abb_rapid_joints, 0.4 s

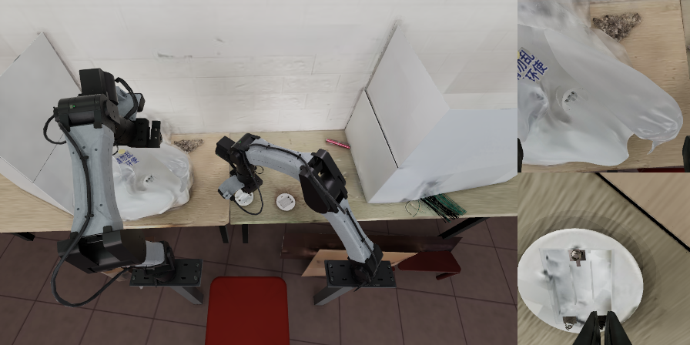R joints 53 135 114 -69 1 -79, 278 61 27, 1 -1 -100, 75 66 0, 7. L joints 12 76 98 -83 6 10, 274 341 306, 49 0 -87, 1 -100 1, 98. Camera -186 41 867, 54 -2 -84, 0 -100 3
T_ROB_R: MoveAbsJ [52.9,134.7,114.0,-69.4,0.7,-78.6], vmax, fine, tool0;
T_ROB_R: g_MoveTo 6.5;
T_ROB_L: MoveAbsJ [12.4,76.3,98.2,-83.3,6.3,10.3], vmax, fine, tool0;
T_ROB_L: g_MoveTo 98.2;

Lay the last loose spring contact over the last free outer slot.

T_ROB_R: MoveAbsJ [53.3,135.1,114.8,-70.0,0.3,-78.9], vmax, fine, tool0;
T_ROB_R: g_MoveTo 2.8;
